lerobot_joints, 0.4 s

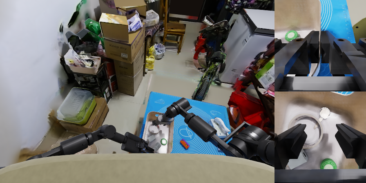R joints -60 93 54 -49 8 63 30, 547 -166 85, 27 1 -96, 3 -100 0, 47. L joints -102 -100 145 -54 -58 42 84, 355 -84 113, -11 -76 -64, -97 22 -11, 3. Torso joints 62. Base. Camera 121 0 969, 64 0 -77, 0 -100 0
{"right_j1.pos": -59.9, "right_j2.pos": 92.5, "right_j3.pos": 54.2, "right_j4.pos": -49.4, "right_j5.pos": 7.7, "right_j6.pos": 62.6, "right_j7.pos": 30.1, "right_grip.pos": 60, "left_j1.pos": -102.3, "left_j2.pos": -100.3, "left_j3.pos": 145.1, "left_j4.pos": -54.1, "left_j5.pos": -57.7, "left_j6.pos": 42.0, "left_j7.pos": 84.0, "left_grip.pos": 3, "t1.pos": 62.0, "forward.pos": 0.0, "left.pos": 0.0, "turn_left.pos": 0.0}

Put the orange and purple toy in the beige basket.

{"right_j1.pos": -60.0, "right_j2.pos": 92.0, "right_j3.pos": 53.8, "right_j4.pos": -51.9, "right_j5.pos": 8.1, "right_j6.pos": 64.5, "right_j7.pos": 30.4, "right_grip.pos": 61, "left_j1.pos": -102.3, "left_j2.pos": -100.3, "left_j3.pos": 145.1, "left_j4.pos": -54.1, "left_j5.pos": -57.7, "left_j6.pos": 42.0, "left_j7.pos": 84.0, "left_grip.pos": 0, "t1.pos": 62.0, "forward.pos": 0.0, "left.pos": 0.0, "turn_left.pos": 0.0}
